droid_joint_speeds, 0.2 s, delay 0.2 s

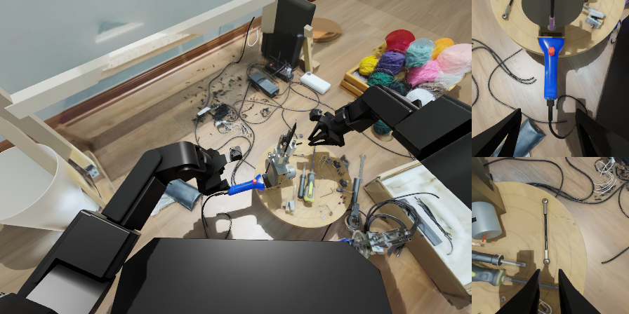R joints -50 22 50 -31 16 69 -12, 620 -212 89, 3 54 -84, 100 -9 -2, 19. L joints 12 -17 -24 89 24 -50 -67, 464 73 123, 14 -45 -88, -96 -29 0, 59. Torso joints 309. Base. Camera 218 28 671, 50 2 -87, 2 -100 -1

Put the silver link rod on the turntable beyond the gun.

[-0.02, 0.00, 0.01, -0.01, 0.00, 0.00, -0.01, 0.80, 0.00, 0.00, 0.00, 0.00, 0.00, 0.00, 0.00, 0.40, 0.000, 0.000, 0.000, 0.00]
